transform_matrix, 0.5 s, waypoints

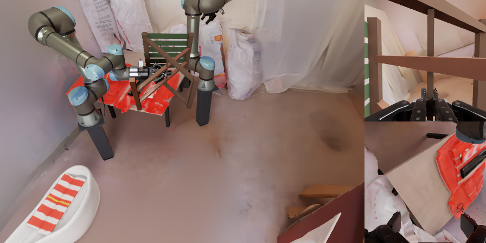R 392 -627 777, 15 66 -74, -36 73 58, 87. L -211 -65 772, -34 -94 -5, -86 33 -39, 9. Camera -1121 272 1372, 63 -29 -72, -42 -91 -1
right matrix: -0.921 -0.360 0.146 0.392 -0.182 0.733 0.655 -0.627 -0.343 0.577 -0.741 0.777; gripper: 0.087
left matrix: -0.380 -0.861 -0.339 -0.211 0.084 0.333 -0.939 -0.065 0.921 -0.386 -0.054 0.772; gripper: 0.009

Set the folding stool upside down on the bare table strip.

right matrix: -0.922 -0.359 0.147 0.392 -0.182 0.734 0.655 -0.627 -0.343 0.577 -0.741 0.777; gripper: 0.088
left matrix: 0.079 -0.997 -0.027 -0.006 -0.052 0.023 -0.998 -0.109 0.996 0.080 -0.050 0.777; gripper: 0.000
